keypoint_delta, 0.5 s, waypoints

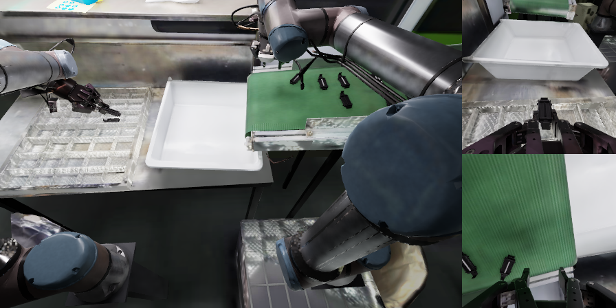R 157 428 690, 20 89 41, -95 7 32, 48. L -468 601 627, 68 73 0, 0 0 -100, 22. Camera 749, 3 81 58, 100 -3 0

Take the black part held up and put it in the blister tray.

R573508540522502430545507486 L437569494501501532499501487
